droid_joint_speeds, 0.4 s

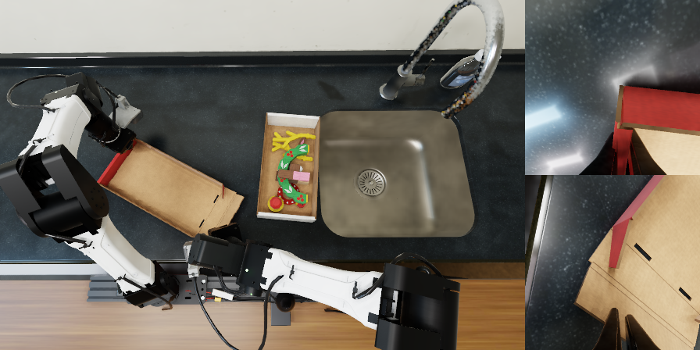R joints 76 95 55 -22 9 -33, 119 115 61, 26 41 -87, 91 21 37, 6. L joints 21 123 94 -60 -1 49, 383 396 30, 0 2 -100, -47 -88 -2, 8. Camera 90 1 780, 26 1 -96, 0 -100 -1

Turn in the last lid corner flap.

[0.04, 0.24, 0.33, -0.22, -0.07, 0.71, 0.95, 0.00, 0.00, 0.00, 0.00, 0.00, 0.00, 1.00]
